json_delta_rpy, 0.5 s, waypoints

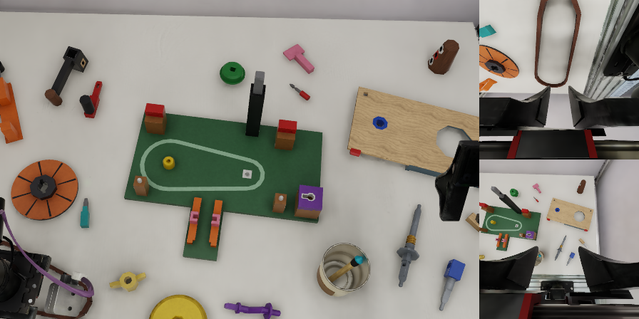R 238 -307 306, 83 0 -56, 0 -100 0, 91. L 153 358 81, 10 3 -99, -99 12 -9, 41. Camera -12 22 863, 44 -4 -90, -1 -100 4

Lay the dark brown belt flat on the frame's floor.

{"right": {"position": {"x": 0.1, "y": -0.1, "z": 0.3}, "rotation": {"roll": -0.2, "pitch": -0.4, "yaw": -0.1}}, "left": {"position": {"x": -22.3, "y": -2.7, "z": -15.6}, "rotation": {"roll": -1.3, "pitch": 5.8, "yaw": -3.2}, "grip": 0.44}}
